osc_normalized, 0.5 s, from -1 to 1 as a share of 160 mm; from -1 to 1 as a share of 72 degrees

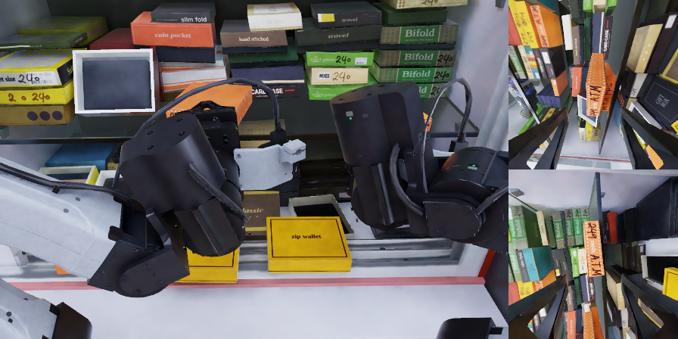R 239 -162 260, 96 -25 -14, -13 4 -99, 75. L 220 66 276, 99 14 5, 5 -5 -100, 72. Camera -228 -9 495, 85 3 -52, 4 -100 -1

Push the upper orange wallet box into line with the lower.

[0.000, 0.000, 0.000, 0.000, 0.000, 0.000, -0.53, -0.062, 0.011, -0.021, -0.630, -0.056, -0.067, -0.31]
